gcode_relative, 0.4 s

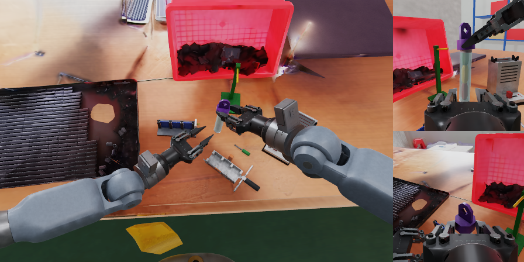R 536 -103 230, 65 54 -54, 57 -81 -13, 37. L 505 -58 151, 60 -77 -20, -79 -62 -1, 35. Camera 155 0 901, 43 -3 -90, -5 -100 1

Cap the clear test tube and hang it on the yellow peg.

T1 G91 G1 X21.8 Y-14.7 Z-11.5 A-0.4 B-0.2 C0.0 S0.0
T2 G91 G1 X14.4 Y13.1 Z-13.9 A11.0 B4.4 C-7.7 S36.3
